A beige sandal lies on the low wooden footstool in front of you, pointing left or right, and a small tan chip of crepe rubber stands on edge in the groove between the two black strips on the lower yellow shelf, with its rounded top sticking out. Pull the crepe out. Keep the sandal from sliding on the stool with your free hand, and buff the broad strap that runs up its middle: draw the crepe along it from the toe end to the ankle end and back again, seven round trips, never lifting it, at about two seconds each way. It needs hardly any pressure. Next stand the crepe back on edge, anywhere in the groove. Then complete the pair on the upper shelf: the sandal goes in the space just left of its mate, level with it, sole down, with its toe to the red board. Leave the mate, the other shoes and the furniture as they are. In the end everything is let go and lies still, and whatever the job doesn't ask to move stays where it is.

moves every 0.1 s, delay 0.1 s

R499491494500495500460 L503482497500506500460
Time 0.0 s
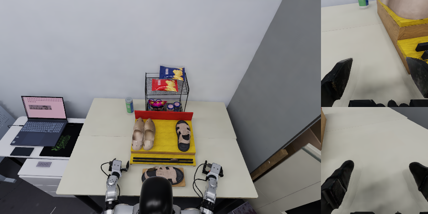C547 R594758361535536586593498463083e559739279 L443757367512531594599507485083e445742277

R498483488500489500460 L505465493500511500460
R494474482500483500460 L511447491498517501460
R489469480500480501460 L516440490497520502476
R483470480500478501464 L526441493495523504488
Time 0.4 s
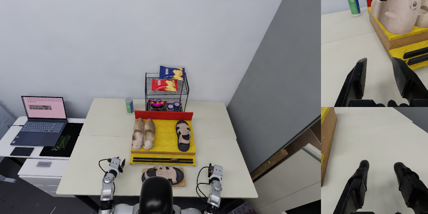C547 R594754357526536589596496474037e562738275 L445747365523532592596508474038e440739277

R480472481500478501481 L532445494493524506500
R478476482499478501500 L539459498490523509500
R476478483499479500500 L542470501488522511500
R473482484498479500500 L548487506486520513500
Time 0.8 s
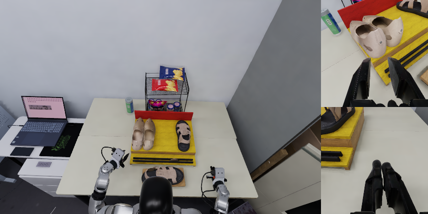C547 R585744349497538592600497505000e569731266 L458723364547541578580517443026e429725293

R471484485498479500500 L548498509484518515500
R468487486498479500500 L551509512483516517500
R466489486498479500500 L550514514483516519500
R464491487497479500500 L553517513485516519500
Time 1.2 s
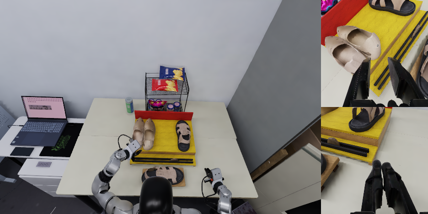C547 R574739345472541587595497532000e572726263 L479718367556559558558522421026e433710313

R462493488497478499500 L552518513487516519500
R460497488496478500500 L554518510489517516500
R460499488496479500500 L554518508492518513500
R457500489497479500500 L553520501495519508500
